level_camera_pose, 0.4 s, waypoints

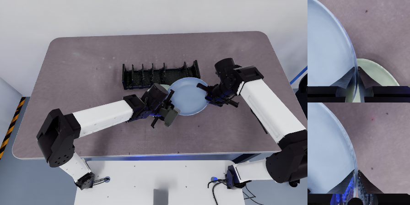R 214 664 376, -19 96 21, 88 26 -40, 3. L 66 706 356, 59 75 29, -50 63 -60, 4. Camera 818, -2 87 49, 100 2 0
R553666344481596521588526460003 L516676339559575529450563440004

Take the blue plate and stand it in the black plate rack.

R553666344481596521588526460022 L516677339559575529451563440000
